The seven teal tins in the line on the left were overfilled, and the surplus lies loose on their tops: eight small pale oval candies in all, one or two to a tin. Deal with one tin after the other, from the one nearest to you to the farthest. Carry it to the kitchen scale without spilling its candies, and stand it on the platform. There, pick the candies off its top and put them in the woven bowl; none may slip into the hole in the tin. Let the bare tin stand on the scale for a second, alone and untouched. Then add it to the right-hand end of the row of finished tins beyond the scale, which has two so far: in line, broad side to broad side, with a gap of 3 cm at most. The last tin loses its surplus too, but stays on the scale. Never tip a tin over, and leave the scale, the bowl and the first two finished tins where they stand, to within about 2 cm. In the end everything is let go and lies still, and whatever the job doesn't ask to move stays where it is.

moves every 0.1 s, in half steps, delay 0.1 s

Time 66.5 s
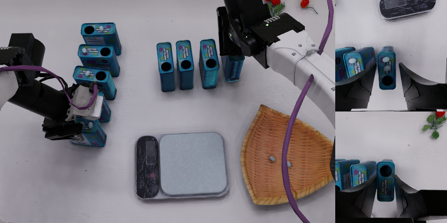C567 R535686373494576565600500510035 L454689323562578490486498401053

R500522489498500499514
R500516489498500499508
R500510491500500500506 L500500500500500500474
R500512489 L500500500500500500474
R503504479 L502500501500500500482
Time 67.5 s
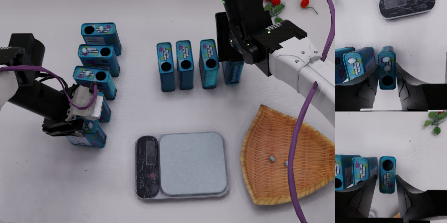C567 R534678366491574567599502511042 L454688323562578489487497401035

R524446412492496494500 L543380502503482499490
R533478412485490489500 L563372495503470499490
R556504394474466484500 L583400491499448497490
R573514375468444479500 L589426496497430497490
R595508356463424479500 L589454507497416497490
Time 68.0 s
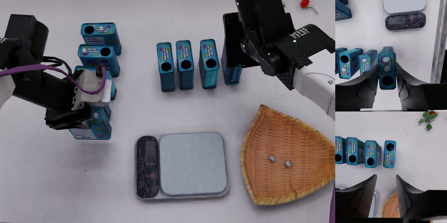C567 R538669352486576563598500522042 L463671321562579500503498400035

R615498350465416480500 L589474517500410496490
R612498357466418483500 L591480521502402495490
R599508360467420485500 L596476525508398492490
R575520380468432488500 L595472527512396492490
R560528395469442491500 L593468528517396490490
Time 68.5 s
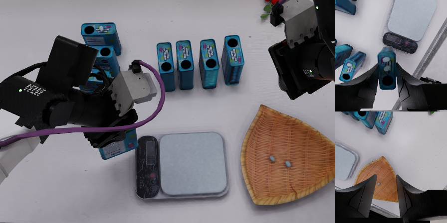C567 R559661334472584547582496557042 L479671315551583523547496412035

R538528419473456492500 L585468531518396488490
R525524434477468497500 L579470529520396489490
R513520451483480499500 L583472526520394489490
R505516463487488501500 L591474527520396489490
R502514470488492501500 L599472529522406486490
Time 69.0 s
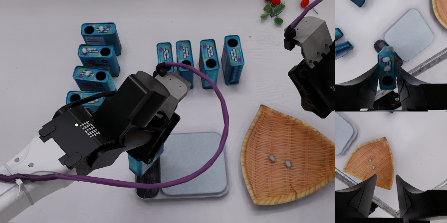C567 R565663326469588536572497570042 L494673311528584546584502446035

R501514474488494503500 L598472526523416484490
R502516475488496503500 L574488526521438483490
R502516475489496504500 L557500525520460485490
R503514479490498502500 L532508525516476488490
R501512483493498501500 L526508525516486488490
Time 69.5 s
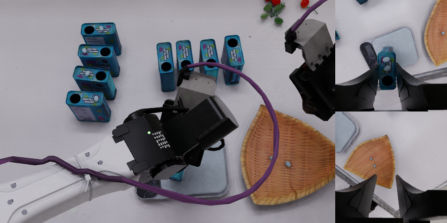C567 R565663325468589533571499571042 L505675311513582556596503473035

R499508488 L524514526516490489490
R499506493 L523516523515492491490
L526512525515494491490
L528510526517494490490
L528508526516494489490
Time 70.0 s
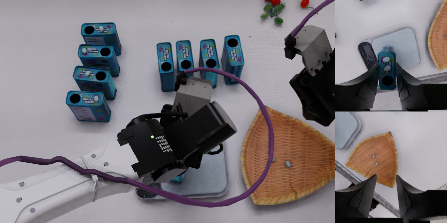C567 R565664323467589530570501571042 L505681311512582556597503475035

L526508525515494491490
L523510521514494493490
L521514518513494495490
L517514516511494496490
L516514514510494498490
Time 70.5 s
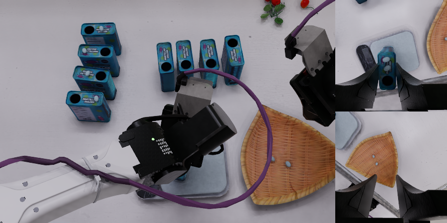C567 R565664323467589531570501571042 L506681312514580558597501476035

L513512510507496499490
L513514510507496499490
L513512510507496499490
L513514510507496499490
L511512509507496499490
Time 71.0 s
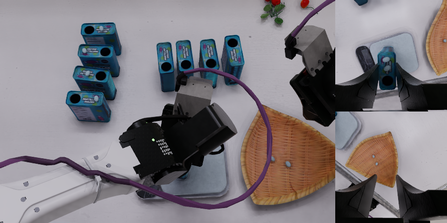C567 R565664323467589531570501571042 L506681313514579560597500476035

L510512507
L507512503
L504512502
L502512501
L502512501
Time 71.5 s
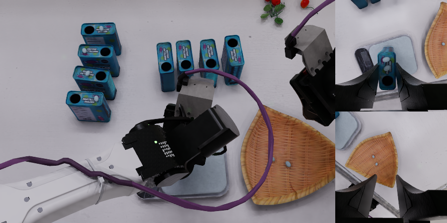C567 R565664323467589531570501571042 L507681313514577562597500477035

L502512501
L502512501
L502510501
L502512501
L502512501
L502512501
L502512501
L500506500499500502540
L498500499500500500540
L500496500500500500538
L504478502502500495508
L504462500503500493505
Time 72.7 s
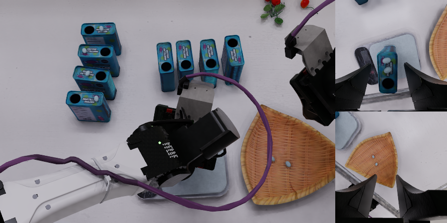C567 R565664323467589531570501571042 L506685313512579561597503477079

L504450495503500493500
L502418486502500495500
L502386477503502493500
L502368475506502492500
L495370476507502490500
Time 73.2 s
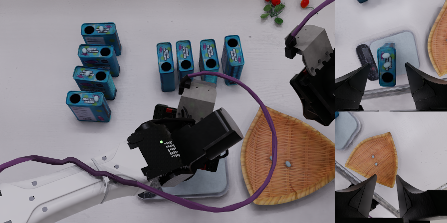C567 R565664323467589531570501571042 L508678311512579560597503476080

R502500501 L478392486505526494500
L470414500504552495500
R487500499 L443438520504586495493
R476500496498496499500 L420458541505608494493
R441500489498488499495 L402476553506622492489
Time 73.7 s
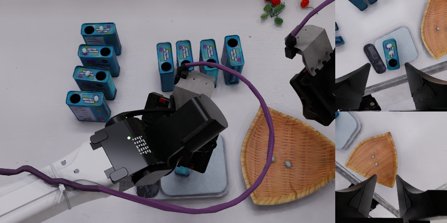C567 R565664323468589531570501571042 L498670312525581553589502454074

R407500483498480499495 L406478554510632487494
R365500475497470497491 L412482551512638483490
R341500473497466497494 L412484544513640482494
R326498477497462497491 L411486543511636481491
R323494480499462497494 L409488547508632482495
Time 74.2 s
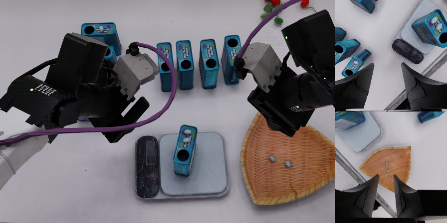C567 R540666316464591520551502586031 L472674325549583526550498413062

R333492482501464498492 L416484557510616478492
R340494481501466498495 L420482556512602479500
R366504486501472498494 L441494544512580479495
R387514489501476498500 L466502527511558481500
R426526493499486497500 L501498498508538482500
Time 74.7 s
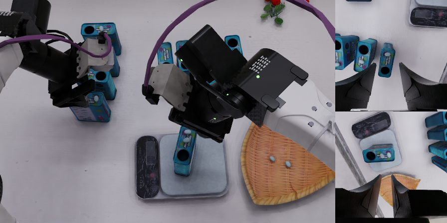C567 R509666312460591511528501596020 L454682340557582500506496400053

R451532498500492500500 L518486493506522481500
R472526503 L521472496506512481500
R483524503502498501500 L522468495504508482500
R491522500 L521470492504506482500
R492516499 L521470492503506484500
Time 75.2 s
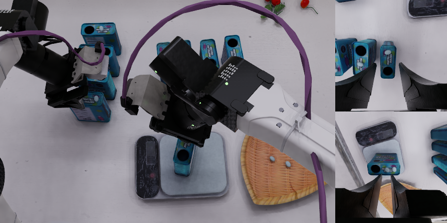C567 R505671311461591510525501597020 L454684339557582496497497400053

R492510499 L521470492501504483500
R492510499 L519470491501504483500
R493512497 L519470491501504483500
R493512497 L518472493502504486500
R493512497 L513474495501502487500
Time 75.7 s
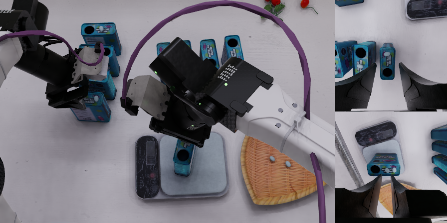C567 R504671311460591510525500597020 L455683338560580494495497400053

R495510498 L509476500503500493500
R497508501 L503480503504500495500
R500506500 L499484506
L498488505
L497492503
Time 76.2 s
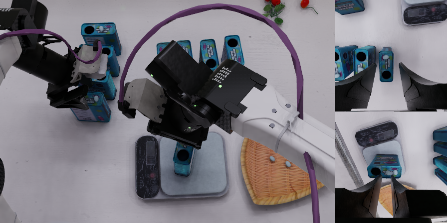C567 R504673311461592509524501597020 L457681338564577494494497400053

L497494503
L497496501
hold
hold
hold
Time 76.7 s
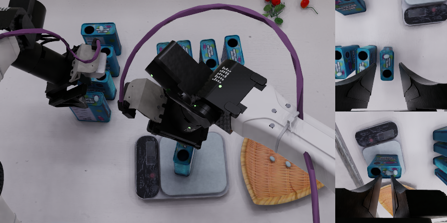C567 R504673311461592509524501597020 L457680338564577495494498400053

hold
L497504501
L497504501
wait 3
R499502502
R497506503
R497512503
R497516503
R499518502
R499516502
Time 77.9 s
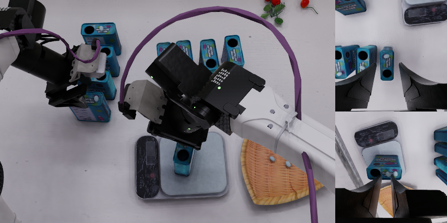C567 R504675311462592509525501597020 L457680338564577495494498400053

R499512502
R498508504
R497502503
R497498503
R497496503
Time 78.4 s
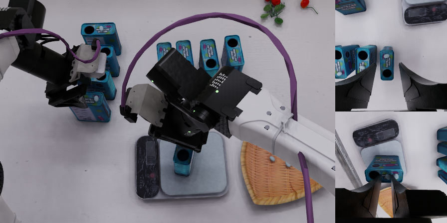C567 R504677311462592509525501597020 L456680338563577495494498400053

R499496502
hold
hold
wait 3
R500498500500500500485
R500498500500500500485
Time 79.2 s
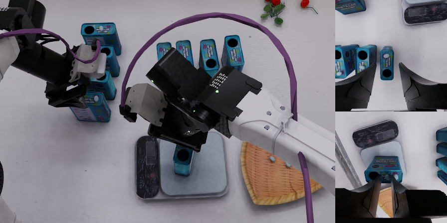C567 R504677311461592509525501597015 L456680338563577495494498400053

R500498500500500500491
hold
R500484500
R500470500
R504450500500502500491
R505430502501504503491
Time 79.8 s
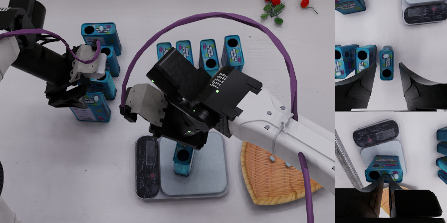C567 R504676311462592509525501597009 L456680338563577495494498400053

R535438511502518505491
R565454516504532506491
R616478519504548506491
R652498528505562509491
R667520537509568510491
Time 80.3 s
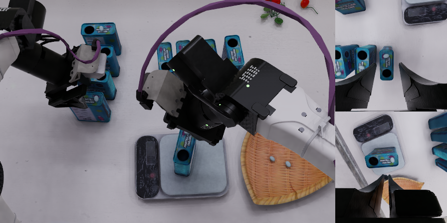C567 R521669312461590518545501589009 L456680338563577495494498400053

R664534545512570512491
R648564546514564513491
R633588546515558511491
R607604541512546508491
R585606540512536508491
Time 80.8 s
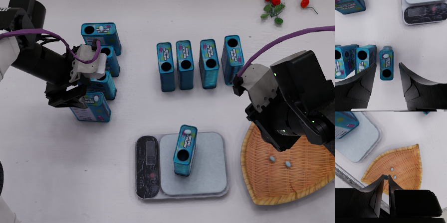C567 R550683314468589534575501566009 L456680338563577495494498400053

R554592535511524505491
R535580529509516504491
R515556524507508503491
R507546518504506502491
R505534513500504500514
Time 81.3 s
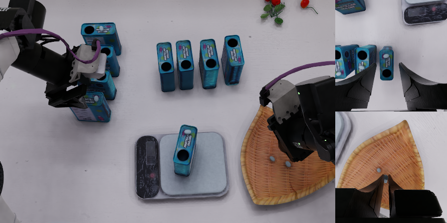C567 R558698315472588539581500558009 L456680338563577495494498400053

R504524506498504499512
R504516506498502499510
R505514504
R505502502
R505490502
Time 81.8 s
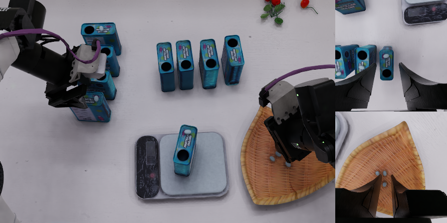C567 R558699316471587540581500558020 L456680338563577495494498400053

R497454501496498498500
R488416503496492498500
R455370508499474497500
R427348507497458497500
R393366485491442491500
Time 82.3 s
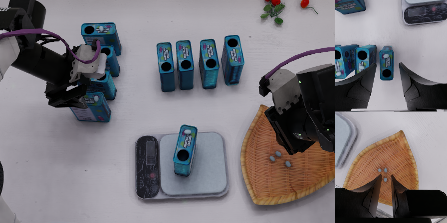C567 R552682319469586540577499563020 L456680338563577495494498400053

R379396468482434487500
R364444461475432482500
R357470463476434480500
R357486472481440483500
R363492478486446487500
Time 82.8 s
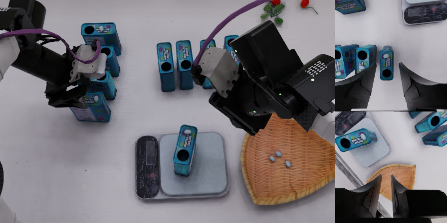C567 R523665317461589522545498589020 L456680338563577495494498400053

R385504488491456491500
R400514497494464495500
R437534498495476498500
R461544500495486498500
R484542497495492498500
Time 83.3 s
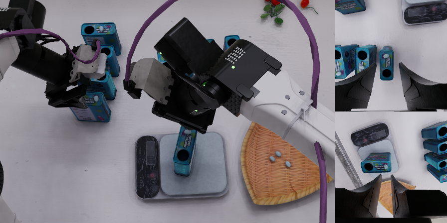C567 R506667317460591512527499596020 L456680338563577495494498400053

R493540497495494498500
R494538495495494498500
R494528495495494498500
R490520498496494500500
R490516498497494501500
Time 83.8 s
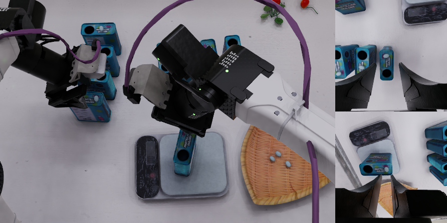C567 R506670316461592511527500596020 L456680338563577495494498400053

R490516498497494501500
R490516498496494498500
R493514497496494498500
R495512498
R496508498
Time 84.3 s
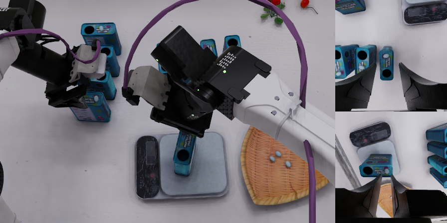C567 R505672316461592509525501597020 L456680338563577495494498400053

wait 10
R497502501
R497506503501502503500
R497512503
R497518503
R500524500
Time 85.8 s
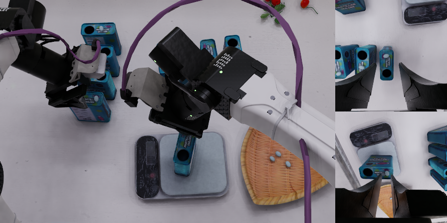C567 R504673316460591509524501597020 L456680338563577495494498400053

R503528497
R504524495
R503520497498502499500
R503514497
R503510497
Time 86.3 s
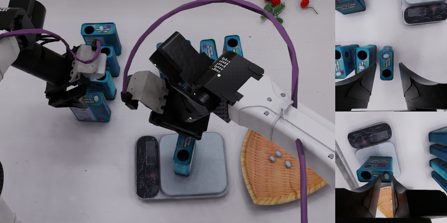C567 R504676316461591509524501597020 L456680338563577495494498400053

R503510497
R503510497
R503510497
R503506497
R503504497
R503504497
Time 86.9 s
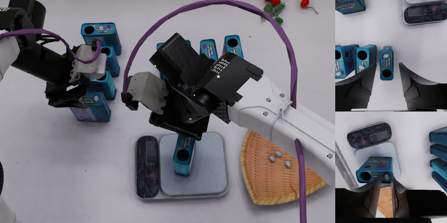C567 R504676316460591509524501597020 L456680338563577495494498400053

R503504497
R503504497
R503504497
R503504497
R503502497
R503504497
R503502497
R503502497
R503504497499500497485
R503504497499500497485
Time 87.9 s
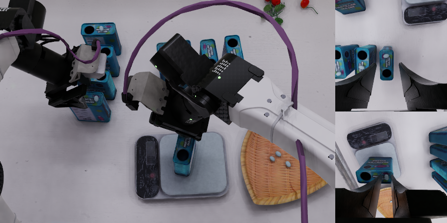C567 R504676316460591510524501597015 L456680338563577495494498400053

R503504497498500499491
R502502496
R502490496
R502476496
R506456496
R506434496
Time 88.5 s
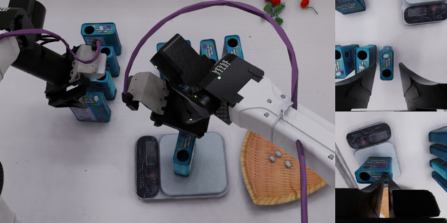C567 R506677315462592507525502597008 L456680338563577495494498400053

R523430508506514507500
R541438516512528512500
R592462510514544513500
R630468512519558517500
R650478523526564520500
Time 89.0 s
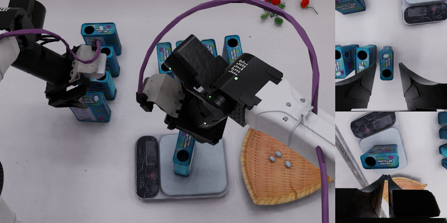C567 R518674309465593508538507592008 L456680338563577495494498400053

R648492531532566521500
R629528535533560519500
R616560539530554516500
R589574542527542512500
R568576548528534510500
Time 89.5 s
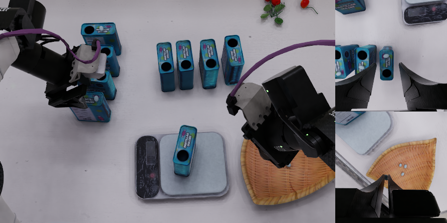C567 R548687305468591525570505571008 L456680338563577495494498400053

R541562551527524508500
R524550550528516506500
R508526552526510505500
R502514549523506503500
R500496548521506503513
